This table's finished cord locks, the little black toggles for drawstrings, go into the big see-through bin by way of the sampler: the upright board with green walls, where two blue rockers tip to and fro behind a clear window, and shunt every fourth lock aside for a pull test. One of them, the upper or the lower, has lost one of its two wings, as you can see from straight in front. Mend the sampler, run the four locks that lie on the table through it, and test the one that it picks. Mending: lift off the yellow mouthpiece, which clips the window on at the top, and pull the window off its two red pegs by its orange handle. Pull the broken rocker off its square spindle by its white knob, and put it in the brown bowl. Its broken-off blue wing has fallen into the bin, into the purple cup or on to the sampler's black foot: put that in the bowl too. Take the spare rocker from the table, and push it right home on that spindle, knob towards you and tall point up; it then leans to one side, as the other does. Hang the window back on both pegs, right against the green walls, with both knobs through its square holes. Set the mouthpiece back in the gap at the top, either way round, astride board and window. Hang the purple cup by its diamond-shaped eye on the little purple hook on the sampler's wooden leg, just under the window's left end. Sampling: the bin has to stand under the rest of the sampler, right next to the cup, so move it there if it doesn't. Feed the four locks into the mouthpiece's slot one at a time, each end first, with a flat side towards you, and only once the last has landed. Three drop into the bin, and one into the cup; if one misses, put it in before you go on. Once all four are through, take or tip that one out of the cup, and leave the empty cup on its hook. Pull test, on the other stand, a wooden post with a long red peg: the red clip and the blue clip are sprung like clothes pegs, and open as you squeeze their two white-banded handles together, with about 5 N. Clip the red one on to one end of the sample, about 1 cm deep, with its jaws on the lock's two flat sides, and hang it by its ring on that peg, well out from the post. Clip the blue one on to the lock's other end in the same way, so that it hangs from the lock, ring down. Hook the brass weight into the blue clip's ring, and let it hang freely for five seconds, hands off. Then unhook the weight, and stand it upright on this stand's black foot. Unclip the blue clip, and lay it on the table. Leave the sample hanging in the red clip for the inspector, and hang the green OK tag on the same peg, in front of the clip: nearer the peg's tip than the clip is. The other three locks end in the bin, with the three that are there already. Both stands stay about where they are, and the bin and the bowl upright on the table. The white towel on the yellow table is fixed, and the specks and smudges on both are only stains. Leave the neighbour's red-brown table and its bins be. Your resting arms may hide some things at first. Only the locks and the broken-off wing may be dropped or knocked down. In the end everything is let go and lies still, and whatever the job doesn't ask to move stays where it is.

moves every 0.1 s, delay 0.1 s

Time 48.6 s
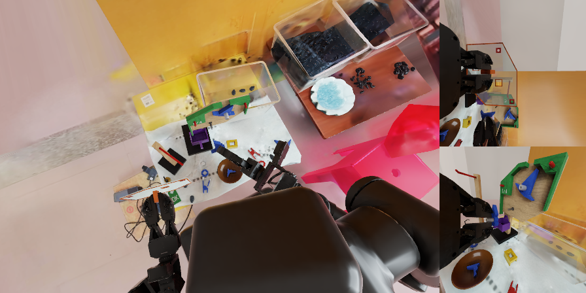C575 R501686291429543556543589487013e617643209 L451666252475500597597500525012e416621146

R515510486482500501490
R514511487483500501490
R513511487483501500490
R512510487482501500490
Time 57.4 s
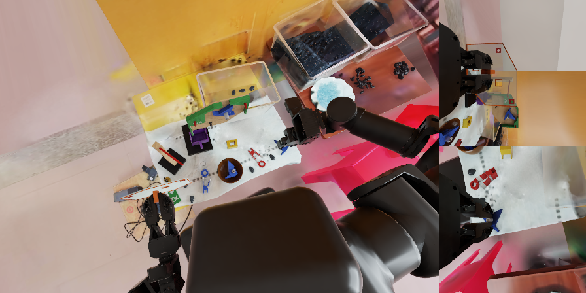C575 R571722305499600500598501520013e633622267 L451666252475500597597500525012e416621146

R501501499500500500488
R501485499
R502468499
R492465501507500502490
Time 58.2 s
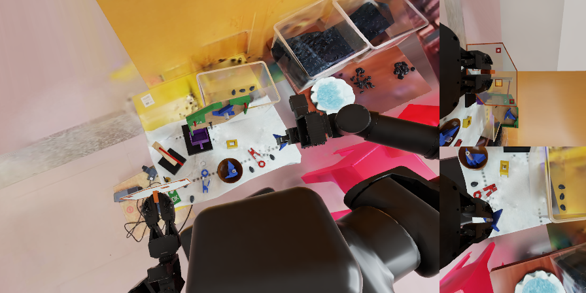C575 R565708307494598520598503519013e639612264 L451666252475500597597500525012e416621146

R475495490515502508490
R474495491515502508490
R474496490515501508490
R474496489515501508490
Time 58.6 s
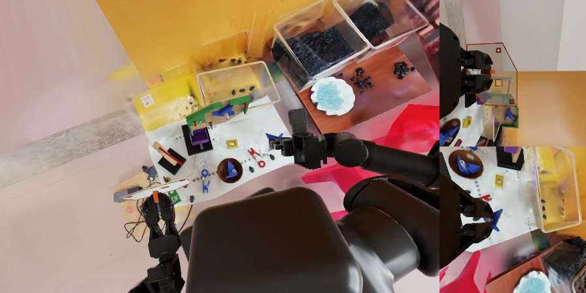C575 R556706306485589544598508518013e640619250 L451666252475500597597500525012e416621146

R474495489515501508490
R472494489515501509490
R471494489515502509490e485525458
R470493489515503508490e480527459
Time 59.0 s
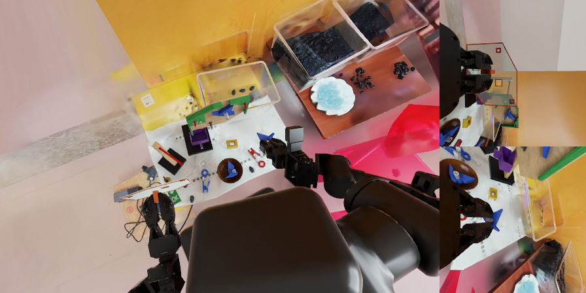C575 R545703305477572565597513520013e637628235 L451666252475500597597500525012e416621146

R469492489514503508490
R465489491514502508490
R465489492514502507490
R476494493509501505490
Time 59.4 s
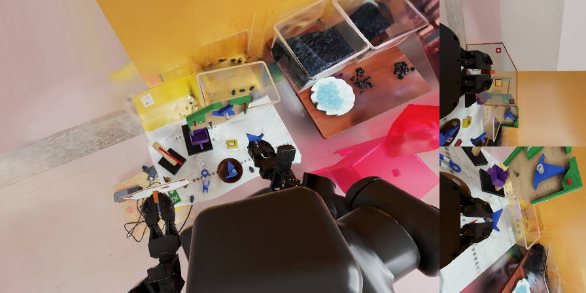C575 R533697303473552581596518520013e628639222 L451666252475500597597500525012e416621146

R477493494508501505490
R473487496512502506490
R473489495509502506490
R473491494508502505490
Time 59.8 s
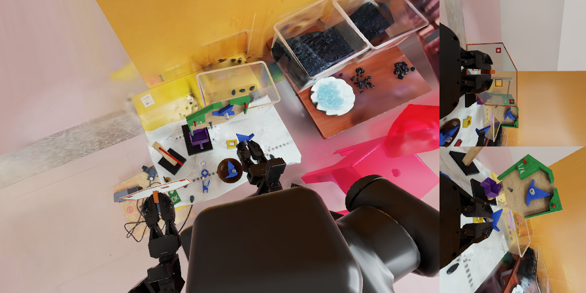C575 R522693301471537588595522521013e618646216 L451666252475500597597500525012e416621146

R470485496511502506490e469517487
R471488495510502506490e470515490
R472489495510502505490
R472487496511502505490
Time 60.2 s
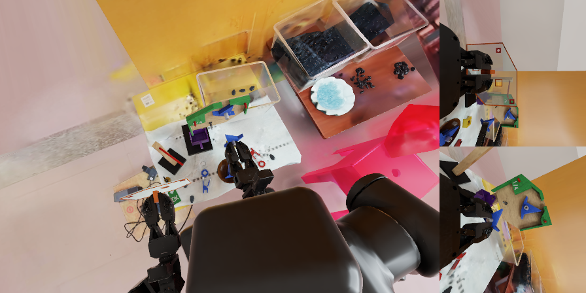C575 R511687299472521594594526523013e607652212 L451666252475500597597500525012e416621146

R473488496510502505490
R483494498506501503490e485511514
R487496503504501502490e492510521
R488494507504500502490
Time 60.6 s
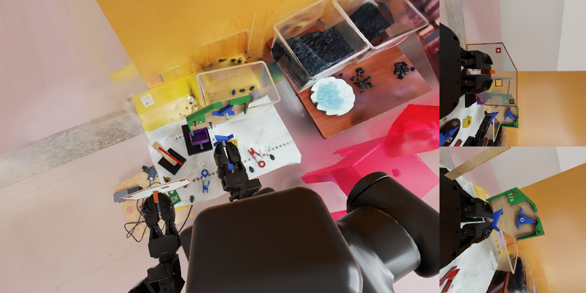C575 R503683298473509596593528523013e598656213 L451666252475500597597500525012e416621146

R487494507504500502490
R491496505503500501490
R493497504502500501490e495505518
R494497504502501502490e497505521
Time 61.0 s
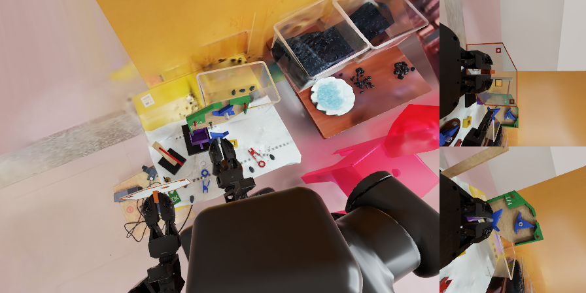C575 R498681301473504596593529524013e593659218 L451666252475500597597500525012e416621146

R493496504
R493497503502500501490
R494497504
R497498503e498503515
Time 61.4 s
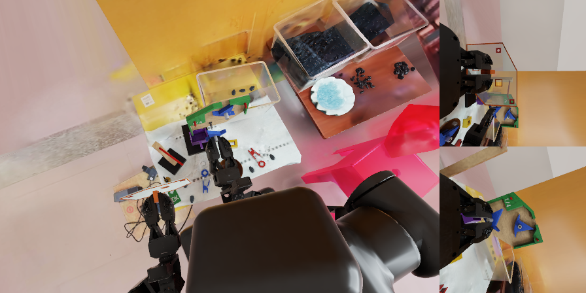C575 R496680302474501596592529525013e592661224 L451666252475500597597500525012e416621146

Re500502514
hold
hold
hold
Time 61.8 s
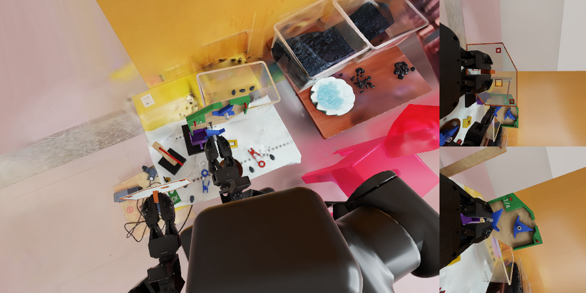C575 R495680303474500597592529525013e592661227 L451666252475500597597500525012e416621146

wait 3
R499501500
R498502501501501500490
R498502503
R498501505e499502514
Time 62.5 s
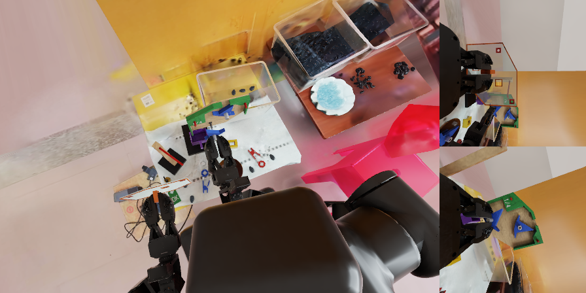C575 R495680303475500597592529524013e591662228 L451666252475500597597500525012e416621146

R498500506e500501517
R497498506
R497499505
R498500507
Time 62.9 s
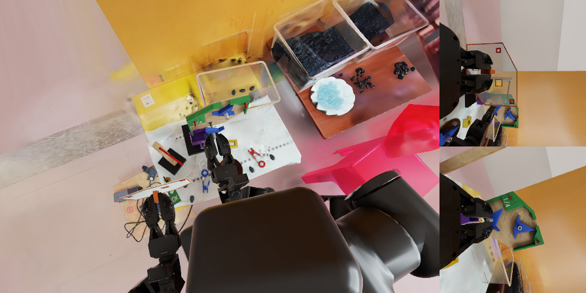C575 R494680305475500597592530524013e590662232 L451666252475500597597500525012e416621146

R498500505
R499500505e500500512
R498500507e499500514
R497500506
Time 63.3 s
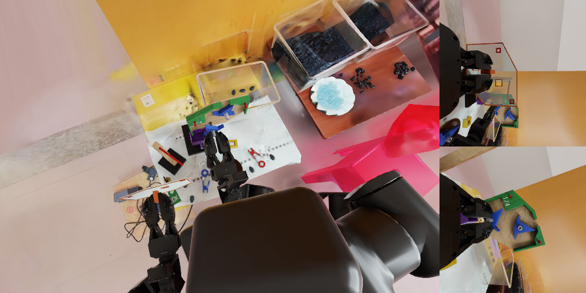C575 R494680308475500597592530524013e590662234 L451666252475500597597500525012e416621146

R498500505
R498500506
R498500505
R498500505e499500510
